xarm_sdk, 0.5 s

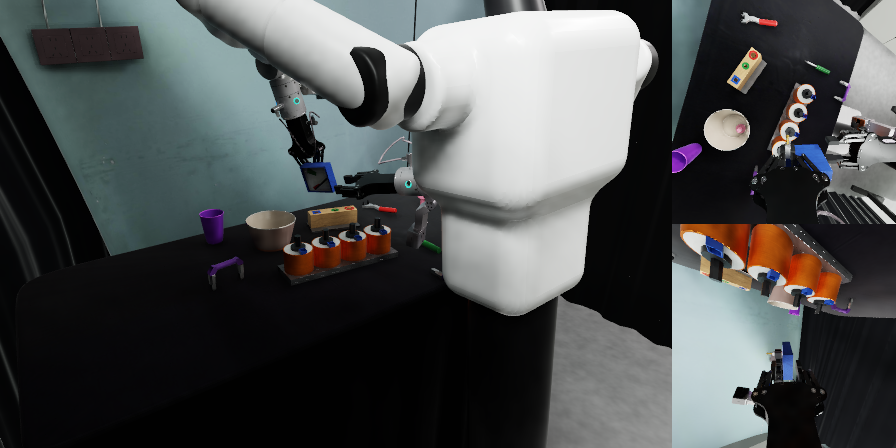R 381 40 218, 89 40 -20, -44 86 -24, 37. L 473 68 227, -5 -28 -96, -90 -40 17, 10. Camera -438 532 525, 80 -46 -39, -50 -87 -1
right.set_servo_cartesian([381.1, 40.1, 218.3, -129.6, 72.1, -103.9])
right.set_gripper_position(434)
left.set_servo_cartesian([472.9, 68.0, 227.2, 170.2, -13.1, -63.7])
left.set_gripper_position(118)

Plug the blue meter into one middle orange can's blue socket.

right.set_servo_cartesian([396.9, 49.5, 213.7, -130.0, 72.3, -104.7])
right.set_gripper_position(448)
left.set_servo_cartesian([472.9, 68.0, 227.2, 170.2, -13.0, -63.8])
left.set_gripper_position(0)
